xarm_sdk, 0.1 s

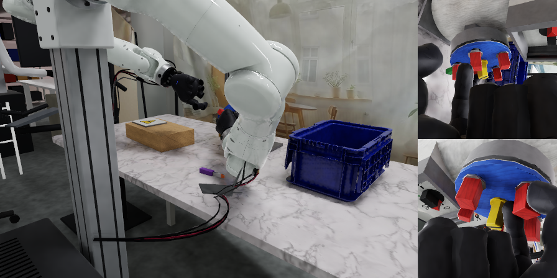R 485 -63 112, 82 29 -50, -21 -65 -73, 14, tips -9 -145 193, -1 -159 184, -30 -138 94, -13 -136 83, 2 -128 80. L 465 81 191, 74 4 -67, 5 -100 -1, 25, tips -33 150 185, -22 173 181, -29 139 86, -18 136 76, 1 130 70. Camera -291 -662 371, 70 65 -29, 68 -73 0
right.set_servo_cartesian([484.6, -62.7, 112.1, -124.6, -28.0, -52.5])
right.set_gripper_position(135)
right.move_thumb(-9.3, -144.7, 193.2)
right.move_index(-0.8, -158.8, 184.3)
right.move_middle(-29.8, -137.5, 94.4)
right.move_ring(-13.3, -136.4, 82.5)
right.move_little(1.9, -128.4, 80.1)
left.set_servo_cartesian([464.7, 81.2, 191.3, -179.3, -47.9, 2.4])
left.set_gripper_position(228)
left.move_thumb(-32.5, 150.0, 184.9)
left.move_index(-21.6, 172.7, 180.7)
left.move_middle(-29.0, 139.0, 85.6)
left.move_ring(-17.9, 136.0, 75.8)
left.move_little(0.9, 130.2, 69.7)

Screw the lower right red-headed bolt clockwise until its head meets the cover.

right.set_servo_cartesian([485.4, -63.4, 109.6, -125.0, -27.8, -52.7])
right.set_gripper_position(289)
right.move_thumb(-10.1, -144.7, 193.6)
right.move_index(-0.9, -159.0, 184.6)
left.set_servo_cartesian([464.8, 81.3, 191.1, -179.4, -47.9, 2.4])
left.set_gripper_position(260)
left.move_thumb(-31.9, 150.5, 184.6)
left.move_index(-21.5, 172.6, 180.6)
